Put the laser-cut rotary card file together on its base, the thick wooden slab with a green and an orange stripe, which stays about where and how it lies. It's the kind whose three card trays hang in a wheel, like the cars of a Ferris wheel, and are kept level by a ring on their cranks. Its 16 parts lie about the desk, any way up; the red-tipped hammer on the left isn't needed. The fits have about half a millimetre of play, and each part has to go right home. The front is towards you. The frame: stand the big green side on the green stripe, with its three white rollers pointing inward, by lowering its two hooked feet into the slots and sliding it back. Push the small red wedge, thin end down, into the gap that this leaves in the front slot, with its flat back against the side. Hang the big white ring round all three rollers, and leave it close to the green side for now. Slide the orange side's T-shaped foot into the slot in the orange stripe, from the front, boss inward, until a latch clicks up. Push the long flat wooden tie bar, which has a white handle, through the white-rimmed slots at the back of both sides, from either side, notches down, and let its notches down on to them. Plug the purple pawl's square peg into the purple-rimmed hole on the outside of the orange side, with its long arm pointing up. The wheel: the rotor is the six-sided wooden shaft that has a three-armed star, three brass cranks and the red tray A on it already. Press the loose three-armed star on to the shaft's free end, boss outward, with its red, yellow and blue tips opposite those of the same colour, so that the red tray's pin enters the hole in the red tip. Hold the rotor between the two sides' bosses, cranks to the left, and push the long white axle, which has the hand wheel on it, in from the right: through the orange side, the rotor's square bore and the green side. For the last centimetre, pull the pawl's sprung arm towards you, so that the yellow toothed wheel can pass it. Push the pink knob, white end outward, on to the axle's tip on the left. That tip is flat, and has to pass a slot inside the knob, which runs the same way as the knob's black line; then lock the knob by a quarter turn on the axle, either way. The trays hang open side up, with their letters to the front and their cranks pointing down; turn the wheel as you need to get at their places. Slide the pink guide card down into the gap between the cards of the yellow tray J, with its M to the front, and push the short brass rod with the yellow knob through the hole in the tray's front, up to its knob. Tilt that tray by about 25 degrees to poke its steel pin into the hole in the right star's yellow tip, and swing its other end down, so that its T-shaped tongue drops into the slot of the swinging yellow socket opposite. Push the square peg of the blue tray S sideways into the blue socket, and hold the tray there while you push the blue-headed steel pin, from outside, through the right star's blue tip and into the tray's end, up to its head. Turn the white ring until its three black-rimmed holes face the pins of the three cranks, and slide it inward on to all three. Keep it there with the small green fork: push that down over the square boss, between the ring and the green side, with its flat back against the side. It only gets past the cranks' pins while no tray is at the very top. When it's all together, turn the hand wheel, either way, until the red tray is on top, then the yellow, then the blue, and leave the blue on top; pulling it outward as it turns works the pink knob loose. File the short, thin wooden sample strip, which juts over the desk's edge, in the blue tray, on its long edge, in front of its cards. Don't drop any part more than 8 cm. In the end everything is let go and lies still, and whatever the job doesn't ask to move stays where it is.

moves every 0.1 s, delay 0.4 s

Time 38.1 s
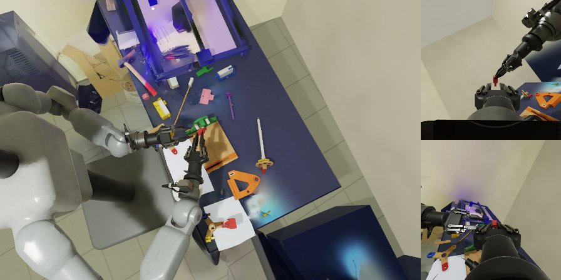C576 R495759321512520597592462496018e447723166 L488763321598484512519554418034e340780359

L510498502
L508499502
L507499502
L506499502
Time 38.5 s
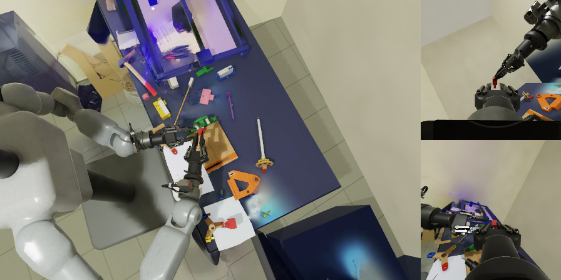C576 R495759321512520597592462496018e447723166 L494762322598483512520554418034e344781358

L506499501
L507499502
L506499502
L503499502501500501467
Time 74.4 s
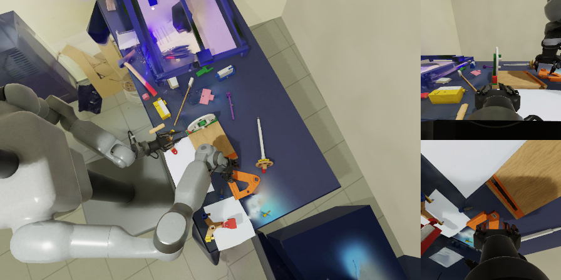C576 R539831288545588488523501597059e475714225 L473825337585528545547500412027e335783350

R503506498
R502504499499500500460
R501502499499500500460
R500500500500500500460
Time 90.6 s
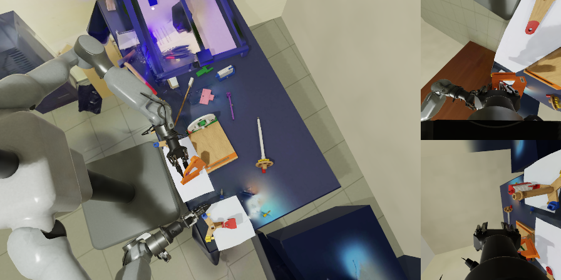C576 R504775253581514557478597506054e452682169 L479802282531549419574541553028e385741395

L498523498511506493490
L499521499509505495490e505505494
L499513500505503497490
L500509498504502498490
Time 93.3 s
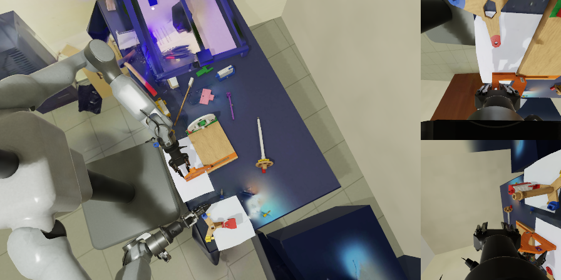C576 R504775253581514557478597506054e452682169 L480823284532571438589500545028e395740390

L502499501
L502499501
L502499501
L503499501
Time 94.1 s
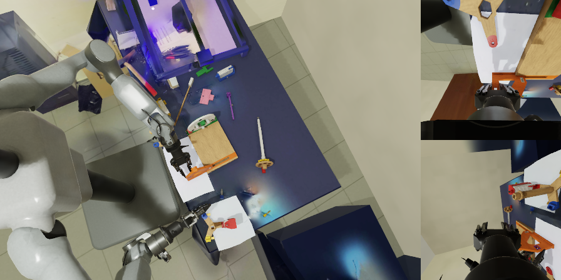C576 R504775253581514557478597506054e452682169 L481823284532571438589500545028e396740390

L502499501
L502499501
L502499501
hold
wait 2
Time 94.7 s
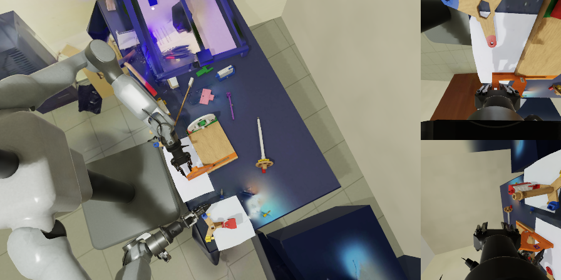C576 R504775253581514557478597506054e452682169 L482823285532571438589500545028e396740390

hold
L502499500
L503500501
L505500502
L504500502
L504500502
L504500502
L504500502
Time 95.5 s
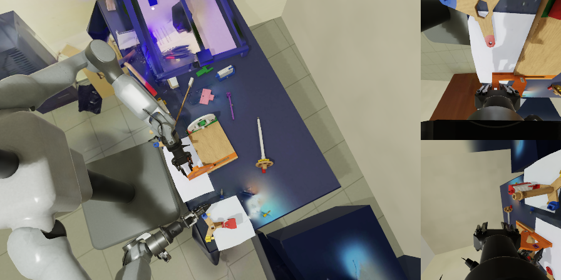C576 R504775253581514557478597506054e452682170 L483823285532571438589500545028e396739390

L503500502
L504500502
L504500502
L504500502
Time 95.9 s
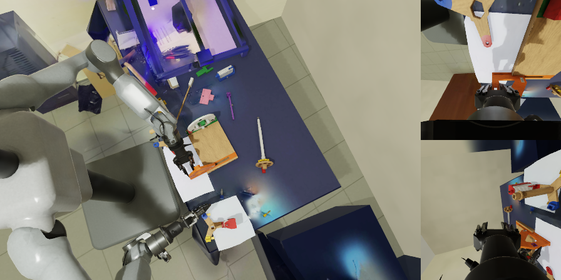C576 R504775253581514557478597506054e452682170 L485823286532571438589500545028e397739389

L503500501
hold
hold
hold
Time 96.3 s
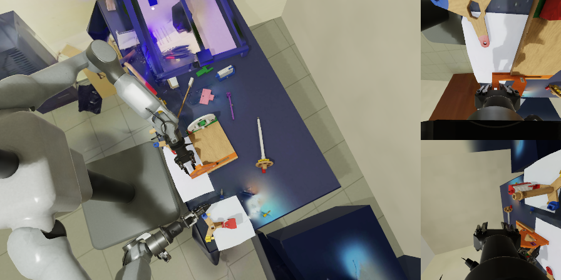C576 R504775253581514557478597506054e452682170 L486823287532571438589500545028e397739389

hold
L500500500500500500514
hold
L500500499500500500506
L499500499
hold
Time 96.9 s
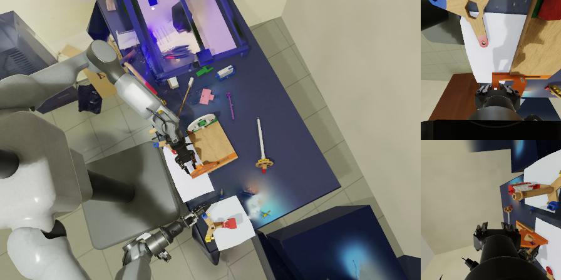C576 R504775253581514557478597506054e452682170 L487823287532571438589500545028e398739389

hold
hold
hold
L493487513
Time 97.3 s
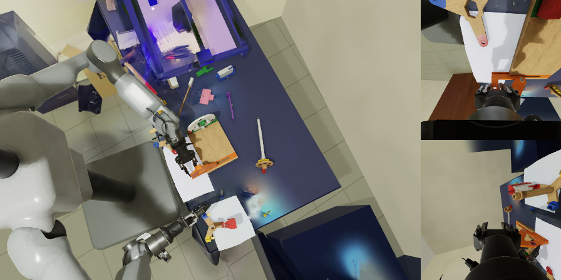C576 R504775253581514557478597506054e452682170 L487822287532571438589499545035e397738390

L486472525
L492478521
L498490504
L497499496
L498500498
L499501499
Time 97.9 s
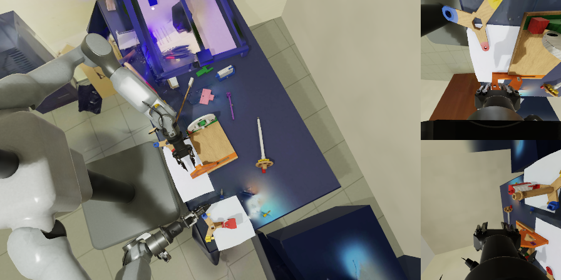C576 R504775253581514557478597506054e452682170 L484817293533571438589499546035e394735393

hold
hold
hold
hold
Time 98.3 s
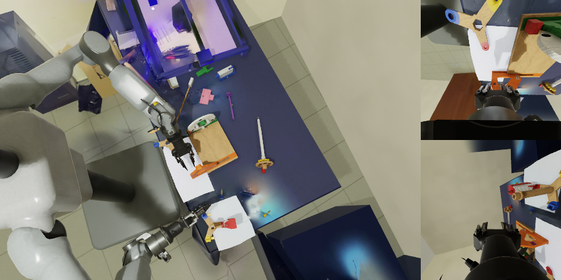C576 R504775253581514557478597506054e452683170 L484815293532571438589499546035e393734395

R495512507500498501460
R489524514500496502460
R485531516499495502460
R484532516499495502476
R484533517499495503489
R484532517499495503500
R484531517499494502500
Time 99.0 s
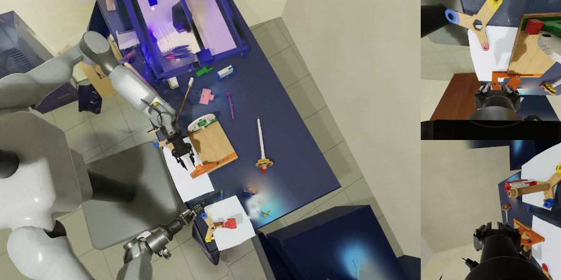C576 R502781256579515560477597505018e454687171 L484815293532571438589499545035e393734395

R484532517499494502500e517524526
R485531518499495503500e516524526
R484532519499495503500
R483531519500494502500
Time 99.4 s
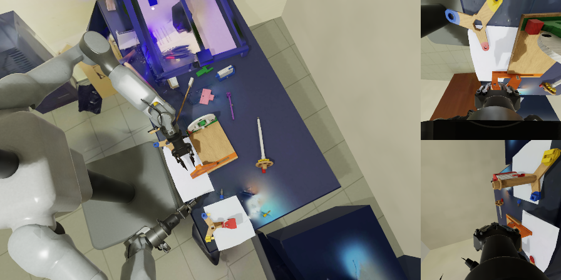C576 R496793263574518565474597503000e460697177 L484815293532571438589499545035e393734395

R484531517500494502500
R484531518499495503500
R484530518499495503500
R485528517500495502500
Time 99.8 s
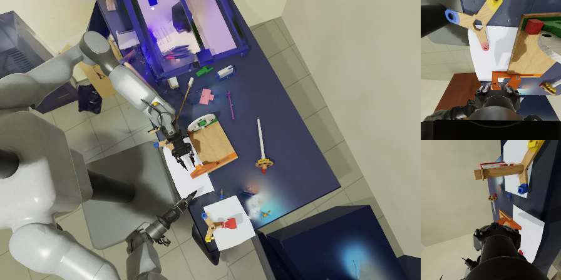C576 R490806270568521570471596500000e465707187 L484815293532571438589499545035e393734395

R490519511500497501500
R492515509500497501500
R493514508
R493514508500497501500
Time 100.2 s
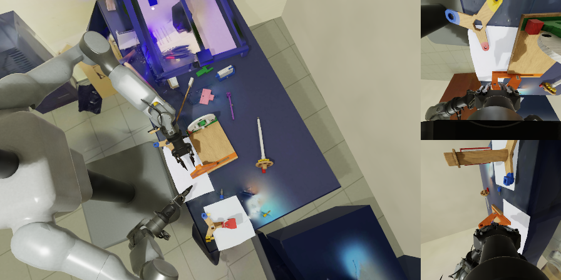C576 R485817276563523574468595497000e467716193 L484815293532571438589499545035e393734395

R493511507
R495509506
R496507505499499501500
R497506504e502503508
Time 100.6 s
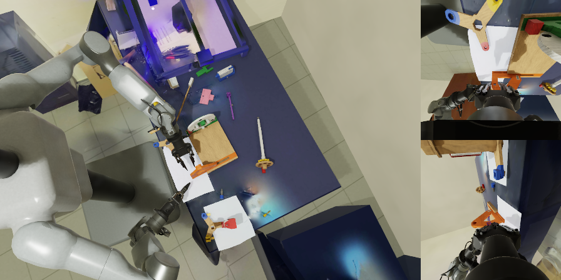C576 R482822279560524576467594496000e468721197 L484815293532571438589499545035e393734395

R498505504500499500500
R497505504
R497506503500498501500
R497504503
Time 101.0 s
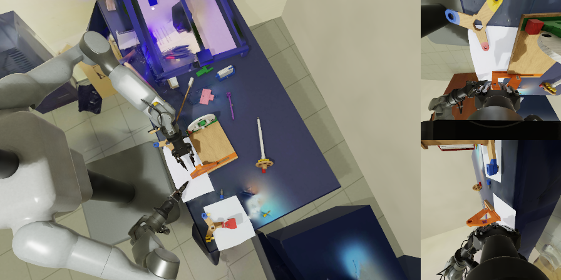C576 R480826281559525577466594495000e468724199 L484815293532571438589499545035e393734395

R499502502
hold
hold
hold
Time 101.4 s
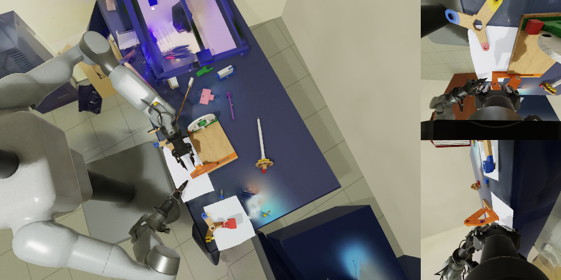C576 R480828282557526578466594495000e468725202 L484815293532571438589499545035e393734395

R507503508500500499500
R515505516501500497500
R521502518
R521501514
R524498512
R529494514
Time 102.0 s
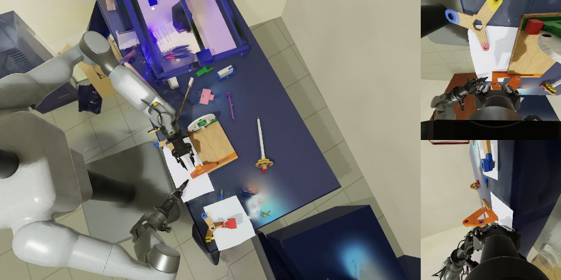C576 R482829285557524578467594495000e468726203 L484815293532571438589499545035e393734395

R529493516
R529493516
R526495514e505493515
R526495511e505493515
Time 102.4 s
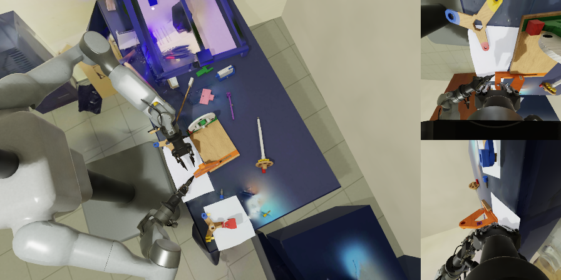C576 R488831288557525578466594494000e469726206 L484815293532571438589499545035e393734395

R519495509
R517496506
R517497505
R518495505
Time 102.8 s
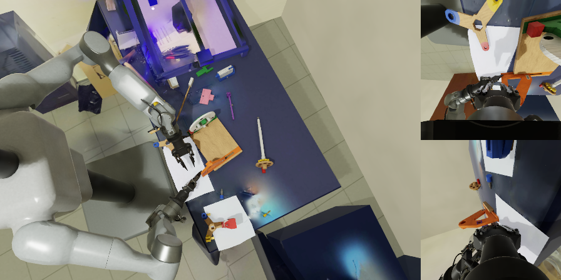C576 R497830294557525579466594495000e471725210 L484815293532571438589499545035e393734395

R516495504
R513496503
R512497502e502496508
R512497502e502496508
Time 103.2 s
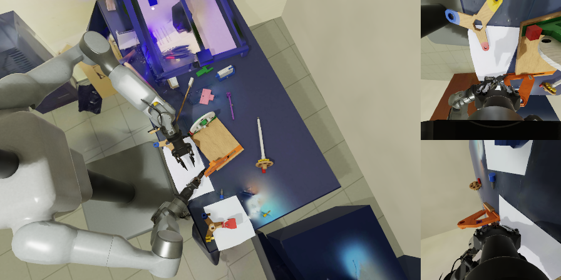C576 R502830297556525579467594494000e471724213 L484815293532571438589499545035e393734395

R512496502
R512497502
R510497500
R508497499
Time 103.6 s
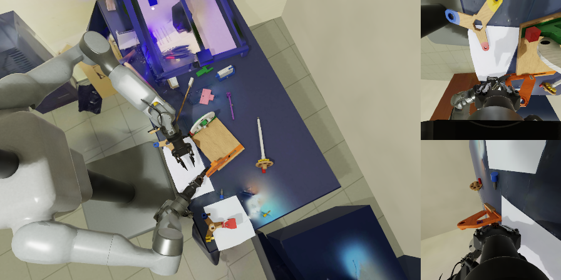C576 R504830298557524579467594495000e472723215 L484815293532571438589499545035e393734395

R507497498
R507497498
R507497498
R505498499
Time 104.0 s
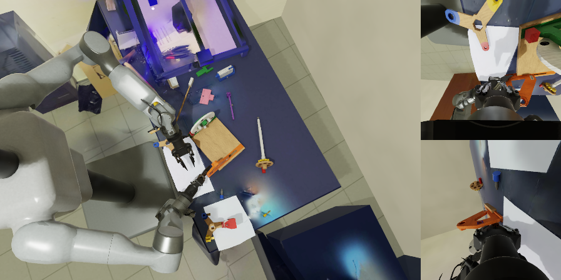C576 R505830299556524579467594495000e472723216 L484815293532571438589499545035e393734395

R503499499
R502499499
R502500499
hold
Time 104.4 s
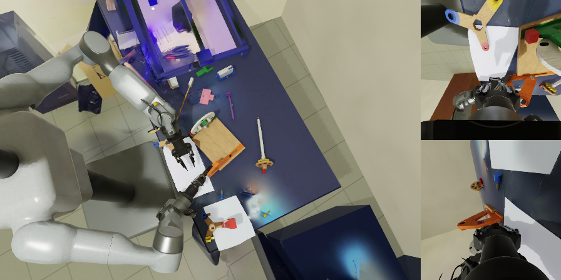C576 R506829299557524579468594495000e472723216 L484815293532571438589499545035e393734395

hold
R493500495
R488499491
R487500491
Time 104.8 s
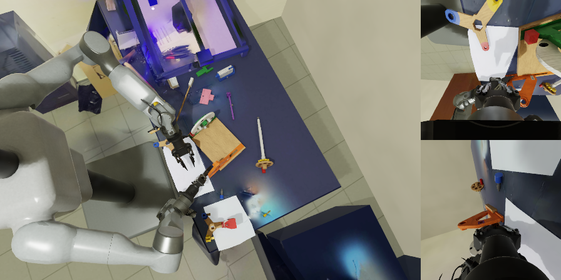C576 R507829299557523579468595495000e472722216 L484815293532571438589499545035e393734395

R488501492
R489500494
R489500494
R489500497
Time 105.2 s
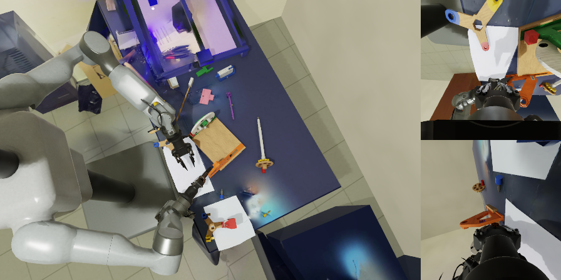C576 R506828297558523578469595496000e472722215 L484815293532571438589499545035e393734395

R490500497
R490500498
R489500497
R490500499
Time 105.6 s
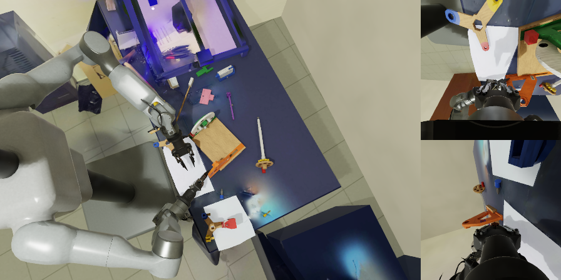C576 R504827293559523578469595496000e472721212 L484815293532571438589499545035e393734395

R491501501
R493501503
R493502503
R493502503
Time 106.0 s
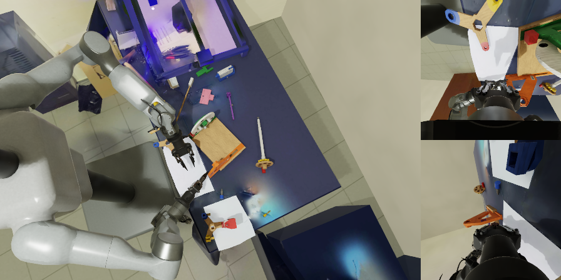C576 R503827292559523578469595496000e472721211 L484815293532571438589499545035e393734395

R493502503
R494502502
R495501502
R497501501
hold
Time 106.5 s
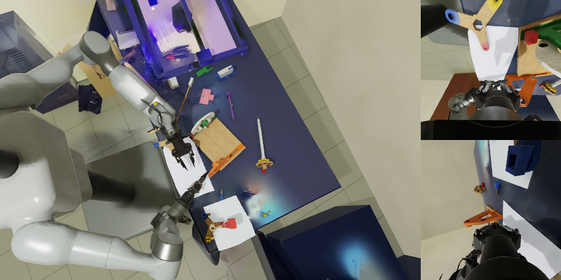C576 R502827291558523578469595495000e472721211 L484815293532571438589499545035e393734395

hold
hold
hold
R497495494496507498500
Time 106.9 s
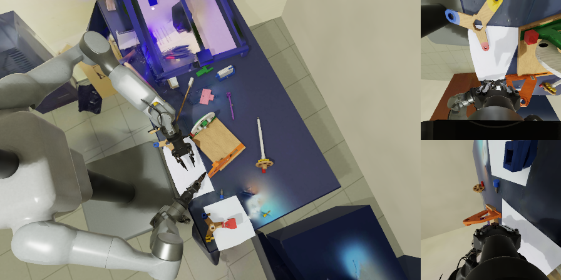C576 R501827292558523578468595495000e472721211 L484815293532571438589499545035e393734395

R494489487493514497500
R489485487493516497528
R491484487493516496528e493506476
R490485487494516498523e490513472
R491487483495518499506
R492489486496518502500
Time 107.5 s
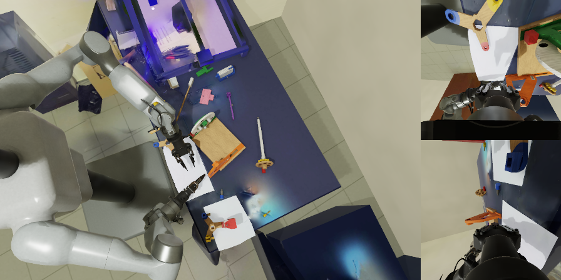C576 R500825288568527568471595492002e471721209 L484815293532571438589499545035e393734395

R492490489497517504500
R495490492500517507500e491514486
R496493494503516510500e486517480
R499495497506515511500
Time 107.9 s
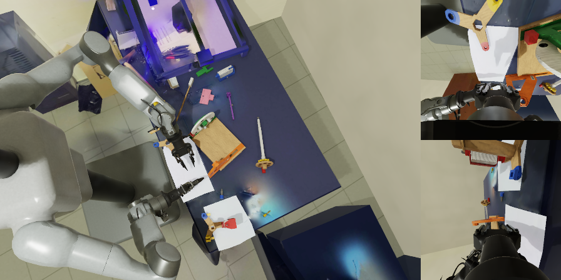C576 R497819282583529547473596488027e468725202 L484815293532571438589499545035e393734395

R501498497508513513500
R503497500508511513500
R505496500508511512500e506485502
R506496503510511512500e508480504
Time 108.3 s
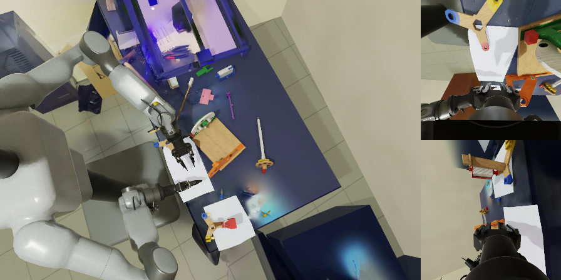C576 R495817278588541526459591498027e465729196 L484815293532571438589499545035e393734395

R506496506510509512500
R507496505510508512500
R508496503510509512500
R508497502510509512500e503477493 L513504507501492499466
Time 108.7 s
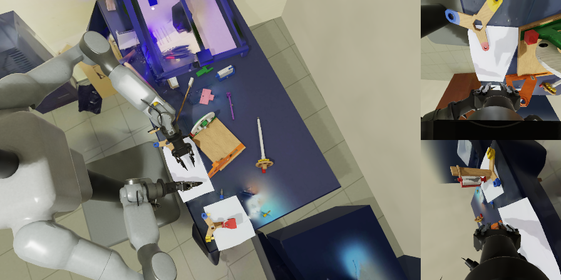C576 R495818278582555518443580516027e465727194 L484815293532571438589499545035e393734395

R508497503511508512500e503476494 L526509514502484498466
R508495502506504506500 L516507509501489499477
R508497500506505507500 L516508509501489499500
R505501502509507511500 L527509515502484498500
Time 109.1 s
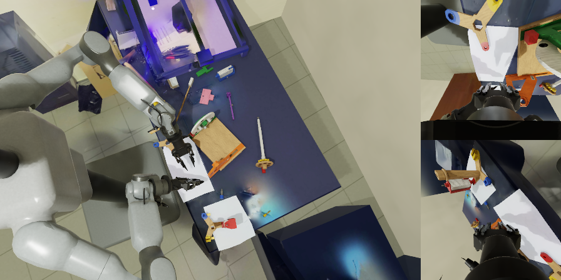C576 R496819280572567517431564535027e466721192 L486816294536571440587498549024e393735394

R510497500506506506500 L517508509501490499500
R509498500506506507500e499490494 L517507509501490498500
R505501502507506510500e498489492 L523508514502486498500
R510497500506505506500 L516508508501489499500
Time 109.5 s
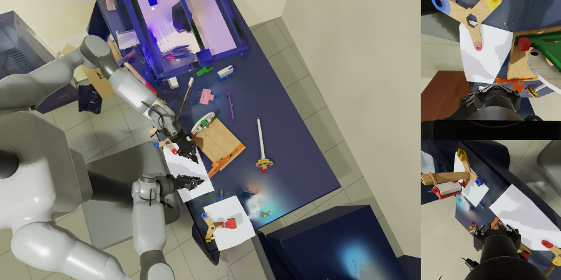C576 R497819282563575521426549546027e466715189 L496820300549572451575494566000e392740392

R508497500505505505500 L514506508501491499500
R505499499505505506500 L514506509501491499500
R506498501505504505500 L513505507501492499500
R506499499503503504500 L510505506501493500500
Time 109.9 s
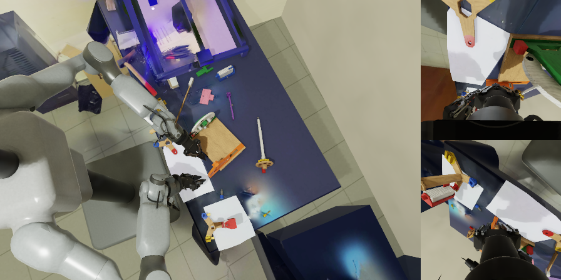C576 R498819283557579523425538554027e465713186 L502822303557571459565492575000e392744389

R505499499503503503500 L508504505501495500500
R505498500502502502500 L507502504500496499500
R503499499 L504502504
R504500501505504505500 L501501502e504495501
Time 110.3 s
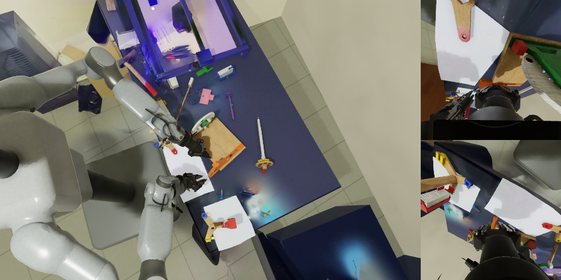C576 R499819283551582525425528560027e463712183 L507824306562571467556489582000e393748386

R505501502509507510500 Le505493502
R508499499506506508500
R508499499506506508500
R506500503509507510500
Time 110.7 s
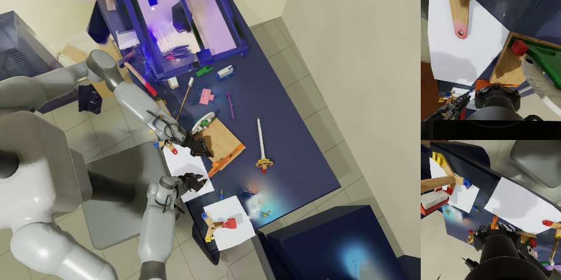C576 R499819284548583527426523563027e463711182 L510825307564571470552489585000e394749385

R509499499506506507500
R506500497502503502500
R502499499
hold
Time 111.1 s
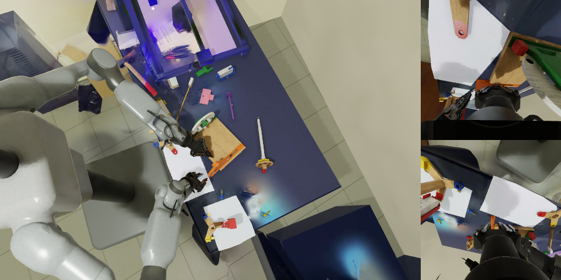C576 R500820285539586533429505570027e461711179 L510825307564570470552489585000e395747385

hold
hold
R504507503 L502505499
R506514505 L504508498
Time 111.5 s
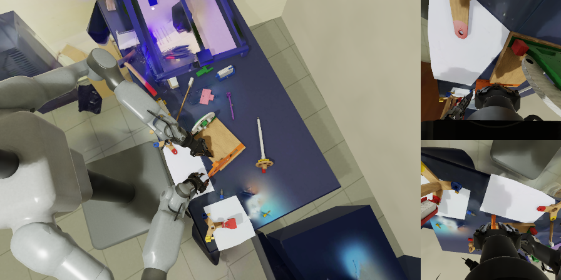C576 R502820285537586535432500573027e460711179 L510825308564570470552489585000e395748385

R506516506 L504510498501500501500
R503512504 L501508498
R503510503 L500507498
R503509503 L500507498
R503508502 L500507497
R502507502 L500506498
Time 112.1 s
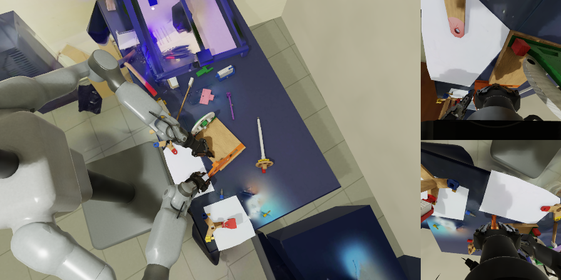C576 R504824287537586535432500573027e462713181 L511827308565571471551488585000e396748384

R503507502 L500505498
R502505502 L500504498
R501502501500499500472 L499505497
R500501500500499500472 L499507497
